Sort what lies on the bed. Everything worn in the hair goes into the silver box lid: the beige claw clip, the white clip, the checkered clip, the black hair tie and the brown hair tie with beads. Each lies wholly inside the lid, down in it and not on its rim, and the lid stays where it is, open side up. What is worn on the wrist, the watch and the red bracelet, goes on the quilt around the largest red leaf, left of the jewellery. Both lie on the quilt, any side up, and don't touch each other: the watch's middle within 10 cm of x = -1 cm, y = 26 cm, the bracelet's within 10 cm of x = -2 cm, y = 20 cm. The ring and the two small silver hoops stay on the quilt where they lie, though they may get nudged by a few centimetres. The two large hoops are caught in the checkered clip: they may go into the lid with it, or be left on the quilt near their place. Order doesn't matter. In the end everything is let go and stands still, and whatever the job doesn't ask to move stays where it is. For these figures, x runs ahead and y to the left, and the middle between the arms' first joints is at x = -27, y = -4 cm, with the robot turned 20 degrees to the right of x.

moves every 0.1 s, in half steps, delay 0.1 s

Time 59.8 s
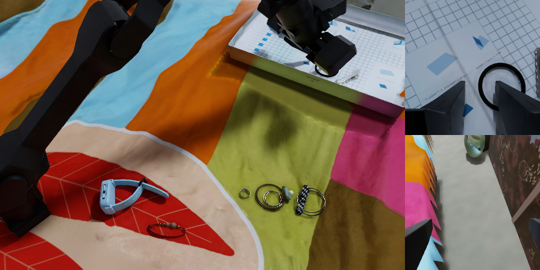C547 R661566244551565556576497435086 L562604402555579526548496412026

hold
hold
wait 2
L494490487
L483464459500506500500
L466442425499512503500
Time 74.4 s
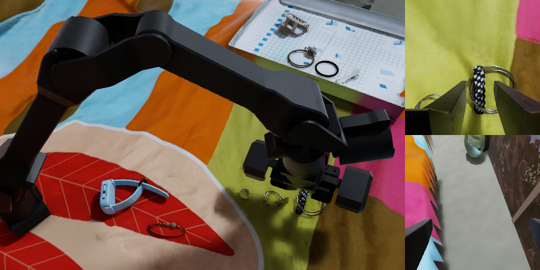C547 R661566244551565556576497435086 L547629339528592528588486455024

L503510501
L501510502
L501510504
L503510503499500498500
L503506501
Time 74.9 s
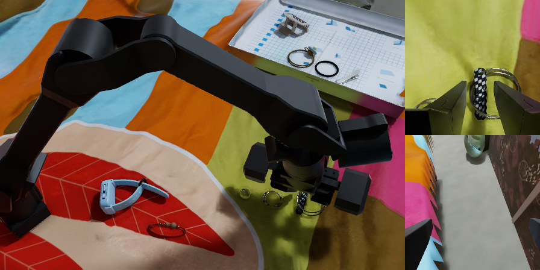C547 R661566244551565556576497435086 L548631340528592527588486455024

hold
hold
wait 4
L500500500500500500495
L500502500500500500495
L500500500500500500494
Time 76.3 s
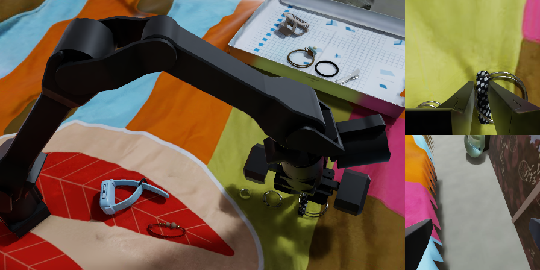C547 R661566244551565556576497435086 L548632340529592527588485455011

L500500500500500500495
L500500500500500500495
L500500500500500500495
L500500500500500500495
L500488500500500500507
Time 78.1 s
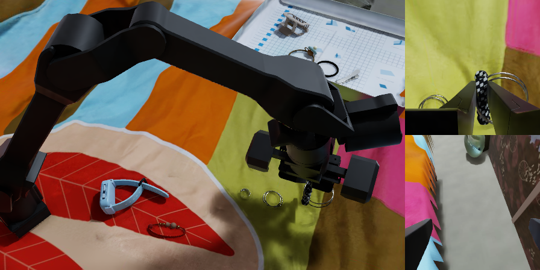C547 R661566244551565556576497435086 L548623340529592527588485455008

L518448565499510496500
L520424596500514494500
L514402624503516491500
L501390638507518487500
L488384642510520486500
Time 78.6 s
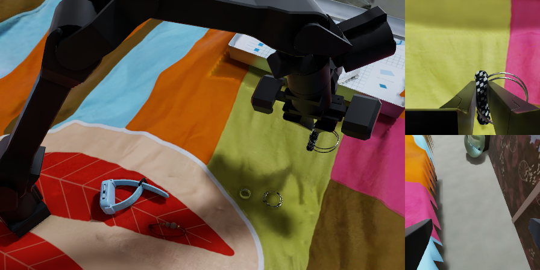C547 R661566244551565556576497435086 L552607362536590524583481447008

L473384641514520485500
L463390629515518489500
L458404607516516491500
L463428577514512491500
L475458548509508495500
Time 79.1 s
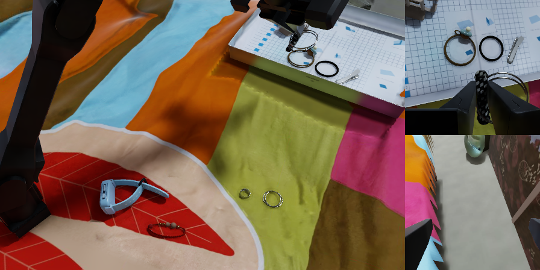C547 R661566244551565556576497435086 L544581394549583527571480433008

L491482518
L499496503
hold
hold
hold
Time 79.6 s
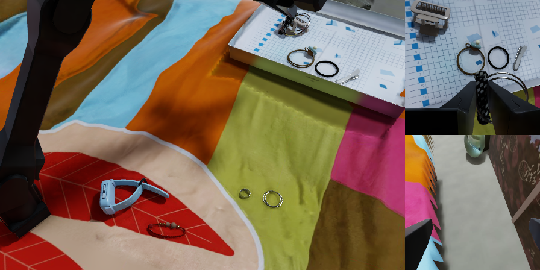C547 R661566244551565556576497435086 L542578398551582527569480431008

hold
L505526530506502505500
L509586589515512514500
L504638639522520523500
L494628619519518521500
L495562556509508510500
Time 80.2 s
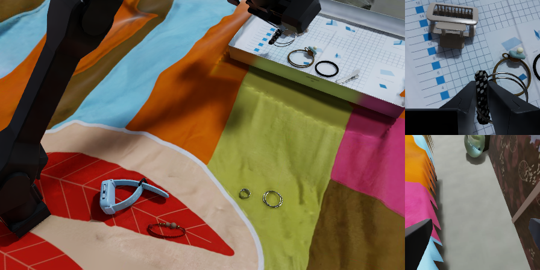C547 R661566244551565556576497435086 L542596416545584531564494423008

L501510510
L502494499
hold
hold
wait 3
L499498498500500500518
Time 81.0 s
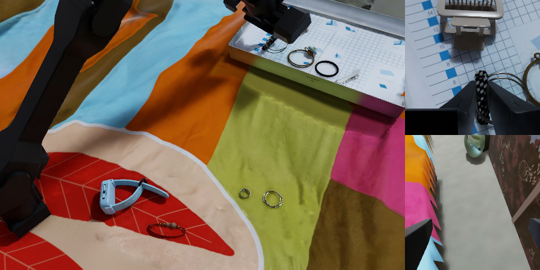C547 R661566244551565556576497435086 L542601420544584532562497422008

L497496497500500500518
L499496498500500500511
hold
hold
hold
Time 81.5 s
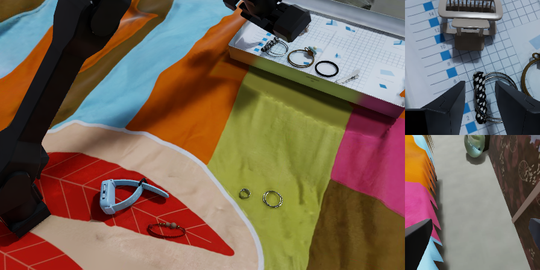C547 R661566244551565556576497435086 L542600420544584532562497422026

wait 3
L487464492501500497500
L457382470506500492500
L427324447510500486500
L431344448508500487500
L464430473505500494500
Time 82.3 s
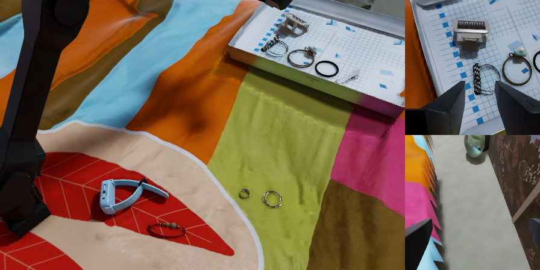C547 R661566244551565556576497435086 L533576413549579535562496422026

L491490492
L500504500
hold
hold
hold
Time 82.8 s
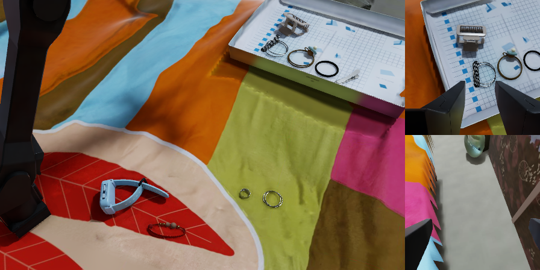C547 R661566244551565556576497435086 L530571411550579536562496422026

hold
hold
hold
hold
hold
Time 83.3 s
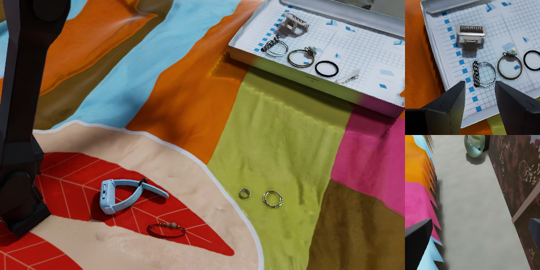C547 R661566244551565556576497435086 L530571411550579536562496422026

hold
hold
hold
hold
hold
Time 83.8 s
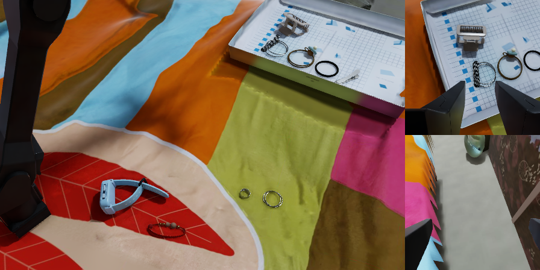C547 R661566244551565556576497435086 L530571411550579536562496422026

hold
hold
hold
hold
hold
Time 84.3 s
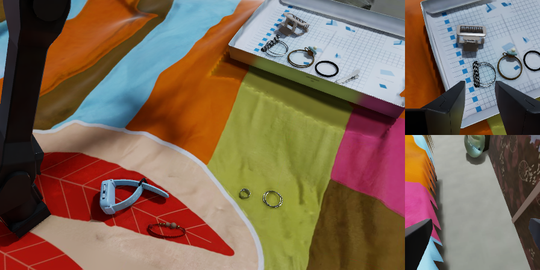C547 R661566244551565556576497435086 L530571411550579536562496422026

done
